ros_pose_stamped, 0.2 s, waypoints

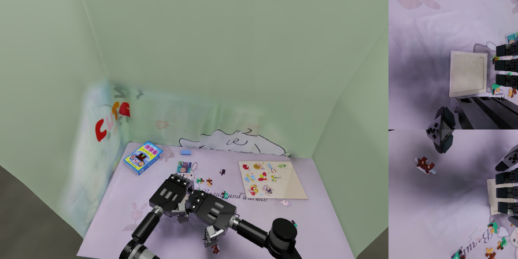R 287 -42 52, -19 -8 -98, -94 -28 20, 114, tips -111 -40 144, -161 -174 131, -135 -193 126, -109 -213 118. L 374 47 50, -19 -3 -98, 96 20 -19, 114, tips -112 43 143, -159 172 129, -134 194 129, -107 213 120. Base. Camera 44 0 885, 71 0 -71, 0 -100 1
right_pose: {position: {x: 0.2874, y: -0.0419, z: 0.0519}, orientation: {x: 0.799, y: -0.593, z: -0.051, w: 0.087}}
right_gripper: {position: 0.1140}
right_thumb: {thumb_x: -0.1112, thumb_y: -0.0401, thumb_z: 0.1443}
right_index: {index_x: -0.1613, index_y: -0.1736, index_z: 0.1307}
right_middle: {middle_x: -0.1349, middle_y: -0.1929, middle_z: 0.1257}
right_ring: {ring_x: -0.1089, ring_y: -0.2128, ring_z: 0.1183}
left_pose: {position: {x: 0.3742, y: 0.0466, z: 0.0503}, orientation: {x: -0.630, y: -0.771, z: 0.071, w: 0.066}}
left_gripper: {position: 0.1140}
left_thumb: {thumb_x: -0.1120, thumb_y: 0.0426, thumb_z: 0.1435}
left_index: {index_x: -0.1589, index_y: 0.1718, index_z: 0.1287}
left_middle: {middle_x: -0.1338, middle_y: 0.1937, middle_z: 0.1286}
left_ring: {ring_x: -0.1074, ring_y: 0.2128, ring_z: 0.1204}
base: {forward: 0.0000, left: 0.0000, turn_left: 0.000}

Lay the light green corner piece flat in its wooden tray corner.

right_pose: {position: {x: 0.2874, y: -0.0417, z: 0.0521}, orientation: {x: 0.799, y: -0.594, z: -0.051, w: 0.086}}
right_thumb: {thumb_x: -0.1117, thumb_y: -0.0404, thumb_z: 0.1442}
right_index: {index_x: -0.1616, index_y: -0.1739, index_z: 0.1305}
right_middle: {middle_x: -0.1347, middle_y: -0.1926, middle_z: 0.1251}
right_ring: {ring_x: -0.1088, ring_y: -0.2126, ring_z: 0.1179}
left_pose: {position: {x: 0.3743, y: 0.0464, z: 0.0483}, orientation: {x: -0.630, y: -0.771, z: 0.071, w: 0.066}}
left_gripper: {position: 0.1135}
base: {forward: -0.0002, left: -0.0002, turn_left: 0.000}
